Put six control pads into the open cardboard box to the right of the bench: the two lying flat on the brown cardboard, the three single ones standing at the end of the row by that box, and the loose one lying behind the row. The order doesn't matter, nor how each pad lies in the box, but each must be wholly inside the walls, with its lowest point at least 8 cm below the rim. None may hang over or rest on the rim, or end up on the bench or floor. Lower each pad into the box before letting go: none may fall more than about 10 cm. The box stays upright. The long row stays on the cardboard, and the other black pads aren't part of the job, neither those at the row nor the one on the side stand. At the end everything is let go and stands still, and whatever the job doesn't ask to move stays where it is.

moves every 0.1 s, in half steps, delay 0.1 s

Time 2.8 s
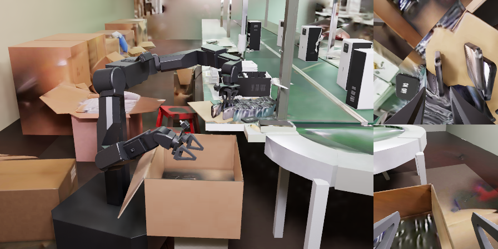C520 R516653581589534468466499406099e409676616 L558635700500600499432500573034e535573765

hold
L501508502500498500500
L499518503500496500500
L493542505501494502500e503508501
L489560506501496504500e503518503
L488560513504500505500
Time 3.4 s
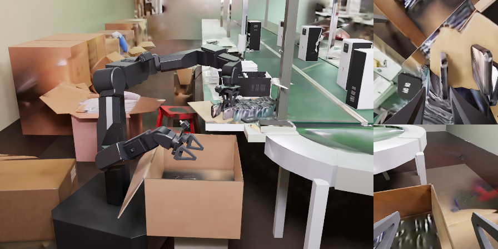C520 R516653581589534468466499406099e409676616 L560637699502600498429503571034e535574765

L491556510
L488542507500500506500
L489524504e501506502
L493514503e500498500
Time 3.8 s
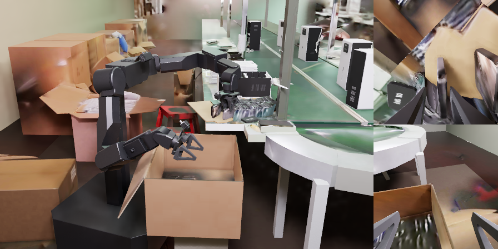C520 R516653581589534468466499406099e409676616 L559645700501600499429501571034e536578765

L495512510
L497504510
L497502510
L498502507
L498504507
L498502505501500502466
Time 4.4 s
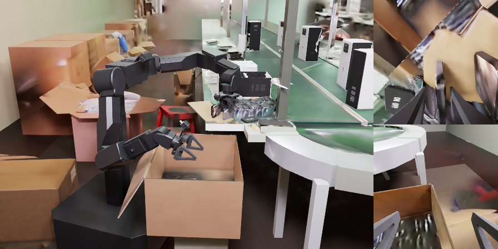C520 R516653581589534468466499406099e409676616 L558647700500600500429500571034e536578764

L497502503501500502466
L499502503500500500481
L501500502500500500488
L499500503500500500488
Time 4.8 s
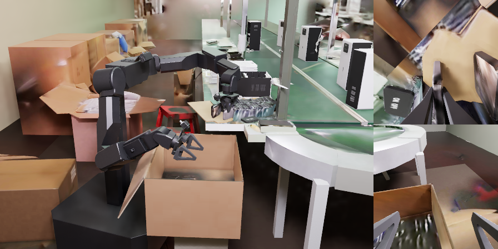C520 R516653581589534468466499406099e409676616 L558647700500600500430500571013e536578764

L501500502500498500488
hold
L503500503
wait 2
L501496502
L501494502
L499474498
L496454495
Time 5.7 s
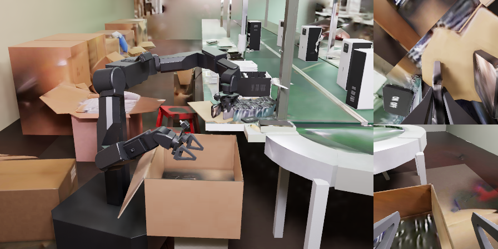C520 R516653581589534468466499406099e409676616 L558646701500600500429499570013e535576764

L478446463
L451454431
L420480400504496494490
L401496379507490489490e485446397
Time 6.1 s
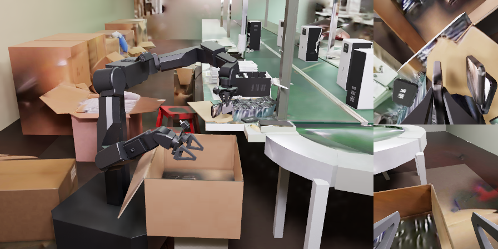C520 R516653581589534468466499406099e409676616 L554637694501600499424501565013e533568760

L389514381510488486490e481452381
L393522386513482482490
L397554396513478484490
L403578400513476482490
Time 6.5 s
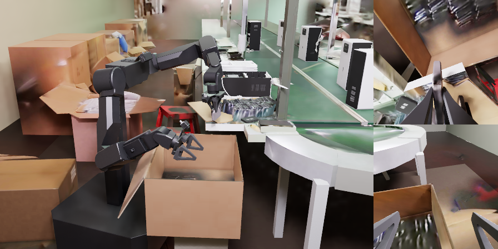C520 R516653581589534468466499406099e409676616 L537639671513599505413509548013e530561739

L416608425513474484490
L426640444513474489490
L446658471514472491490
L467658480512472487490
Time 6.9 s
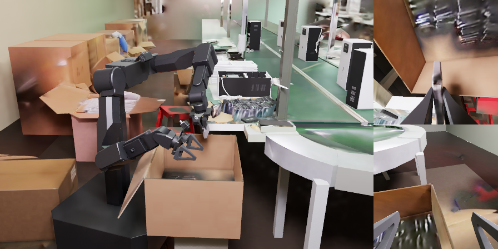C520 R516653581589534468466499406099e409676616 L525659657523596516405519526013e526570715

L485652489510474488490
L488650492507478491490e490650457
L490638491504486494490e493650481
L476636494500488506490
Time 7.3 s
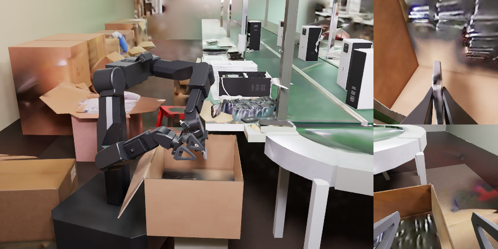C520 R516653581589534468466499406099e409676616 L524688656531591526405529512013e524593703

L488602490
L493580488e482588496
L493558488e488578507
L474554495499494509490
